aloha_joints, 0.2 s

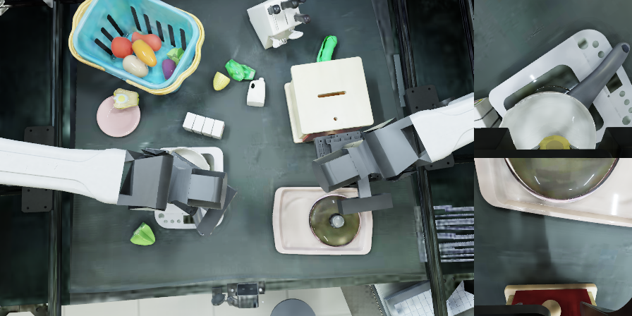R joints 13 89 54 -56 4 -76, -14 -217 61, 7 1 -100, -4 100 0, 70. L joints -10 108 82 -60 -3 25, -48 135 79, 4 -8 -100, -78 62 -8, 32. Camera -114 4 721, 13 -1 -99, -11 -99 -1
[-0.173, 1.891, 1.436, -1.042, -0.055, 0.439, 0.43, 0.230, 1.550, 0.951, -0.982, 0.071, -1.323, 0.95]

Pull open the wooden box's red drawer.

[-0.173, 1.890, 1.436, -1.042, -0.055, 0.439, 0.63, 0.230, 1.550, 0.951, -0.982, 0.071, -1.323, 0.34]
